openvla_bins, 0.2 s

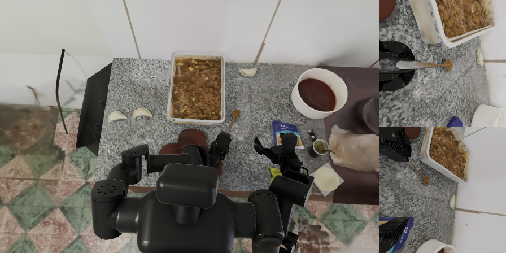R 341 40 1220, -18 -53 83, 98 -18 10, 105. L 178 56 1402, 33 -43 84, 90 41 -15, 17. Camera 1356, 1 -36 -93

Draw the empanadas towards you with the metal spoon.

128 128 128 128 128 128 255 128 129 131 128 128 128 0
